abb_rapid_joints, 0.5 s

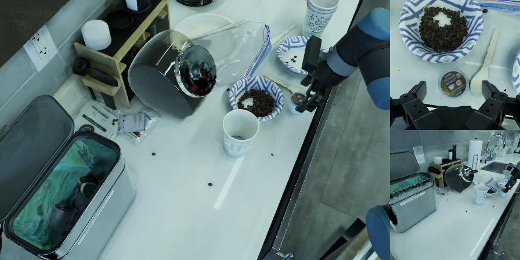R joints -211 -93 136 -142 -74 -61, 446 -29 59, 26 16 -95, 53 -85 0, 85. Camera 194 566 834, 40 -34 -85, -65 -76 0
MoveAbsJ [-210.6,-93.0,136.2,-142.0,-74.0,-61.3], vmax, fine, tool0;
g_MoveTo 84.5;

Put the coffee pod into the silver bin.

MoveAbsJ [-209.9,-90.4,136.9,-145.3,-74.2,-60.6], vmax, fine, tool0;
g_MoveTo 44.6;
